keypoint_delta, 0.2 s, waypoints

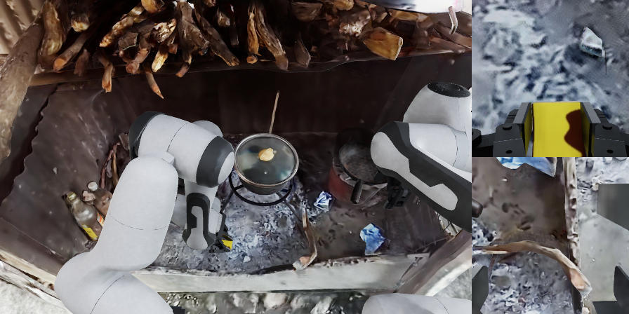R 395 647 422, 1 100 -3, -7 -3 -100, 85. L -32 1071 457, 55 83 -6, -16 4 -99, 34. Camera 1099, 0 76 64, 100 0 0

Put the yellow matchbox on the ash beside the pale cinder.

L503514504509496501507494510
